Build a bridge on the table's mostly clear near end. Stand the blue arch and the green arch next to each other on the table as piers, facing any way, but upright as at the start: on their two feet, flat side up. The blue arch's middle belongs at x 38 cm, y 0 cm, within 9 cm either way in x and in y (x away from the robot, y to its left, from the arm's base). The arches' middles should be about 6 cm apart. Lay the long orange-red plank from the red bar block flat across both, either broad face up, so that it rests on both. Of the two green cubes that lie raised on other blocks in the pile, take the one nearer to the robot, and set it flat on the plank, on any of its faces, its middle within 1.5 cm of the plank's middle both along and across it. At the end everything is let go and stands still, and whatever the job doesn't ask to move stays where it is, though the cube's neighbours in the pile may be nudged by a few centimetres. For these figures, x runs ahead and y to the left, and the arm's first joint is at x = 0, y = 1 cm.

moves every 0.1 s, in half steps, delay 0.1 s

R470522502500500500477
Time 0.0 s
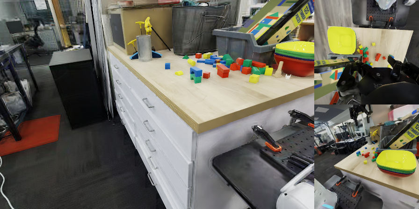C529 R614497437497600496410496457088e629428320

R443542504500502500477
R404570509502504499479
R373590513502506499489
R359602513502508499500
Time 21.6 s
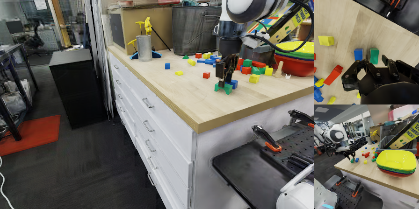C529 R562568409499600501431500428055e615427336

R516416546499524498510
R527436587497546497508
R536458619497562497500
R541480639495570496500
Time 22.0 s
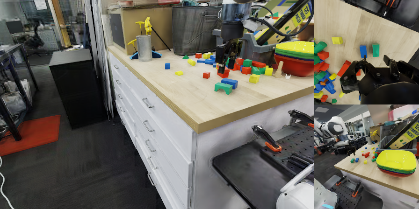C529 R564558418497600502420499440064e618427334

R540496649493574494500
R539506653492576493500
R536512656490578493500
R532522647490562491500
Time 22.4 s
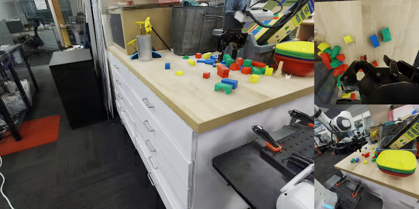C529 R571554438496600503403497474064e615428342

R529530638492546491500
R516530596492528491500
R508528559492516491500
R500520529492508493500
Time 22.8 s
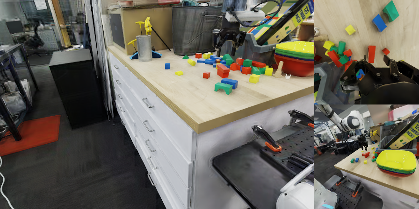C529 R575557453497600503400497492064e611430353

R498514514493506494500
R499508510493504494500
R500508508493504494500
R500508508495502494500
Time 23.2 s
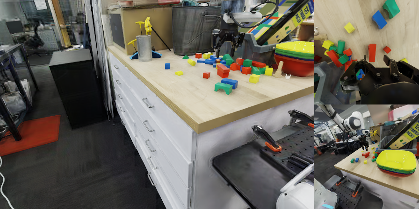C529 R575557454498600501400498494064e610432356

R500510508497500495500
R501508504
R499504502
hold
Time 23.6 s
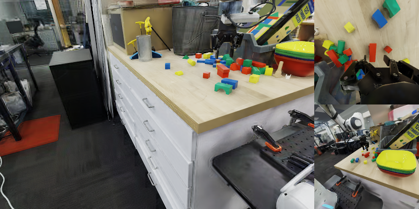C529 R574559455500600500400500494064e609432358

R502496499
R502496499
R503496497
R501496496
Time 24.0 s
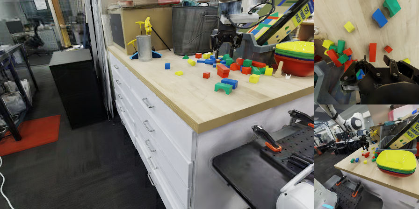C529 R575559455500600500400500494064e609432359

R501496496
R501496496
R501496496
R501498496
R501498496
R501498496
R501498496
R501500496
R501502496
R501502496
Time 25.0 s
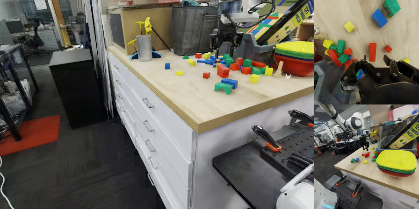C529 R574558456500600500400500494064e609432358

R501502496
hold
hold
hold
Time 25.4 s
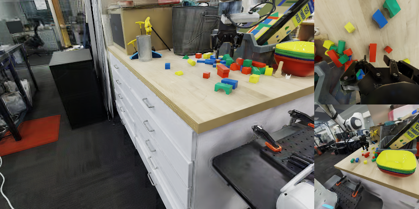C529 R575558455500600500400500494064e609432358

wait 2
R501524502
R502548501
R501572502
R499588510
R498572514
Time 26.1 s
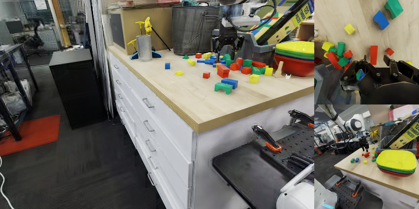C529 R576564453501600499400501494064e608433360

R495550517
R492528519
R492514519
R492510519
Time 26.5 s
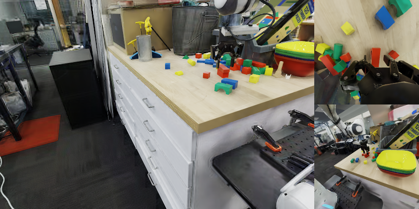C529 R576569453501600498400501494064e607434363

R492510519
R494510515
R495510511
R495508509
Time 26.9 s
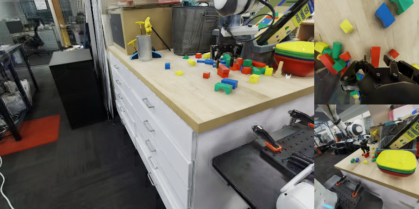C529 R576570454501600500400501493064e607435364

R496504507
R496500505
hold
hold
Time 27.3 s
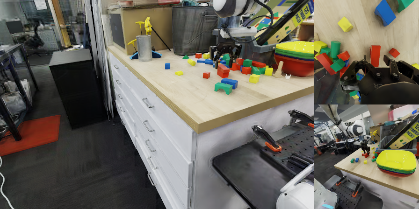C529 R575571455500600500400500494064e606435365

hold
R501498496
R501498496
R501498496
R501498496
R501498496
R501498496
R501498496
R501498496
R501498496
R501498496
R501498496
R501498496500500500460
R501498496500500500460
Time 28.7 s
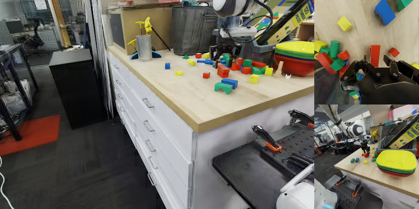C529 R575570456500600500400500494061e606435365

R501498496500500500460
R501498496500500500460
R501498496500500500460
R501498496500500500468
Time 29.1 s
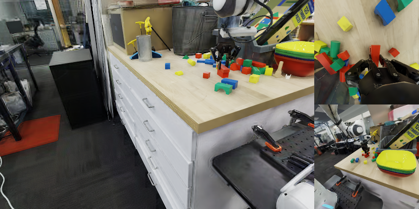C529 R575570456500600500400500494029e606435365

R501500496498500499471
R501500496498500499471
R501498496500500500471
hold
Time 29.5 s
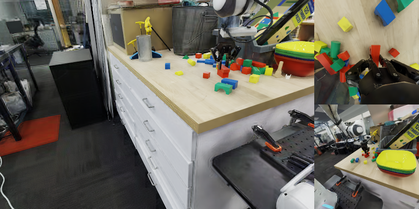C529 R575570455500600500400500494029e606435365

hold
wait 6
R501484496
R503466490
R498442470500514500490
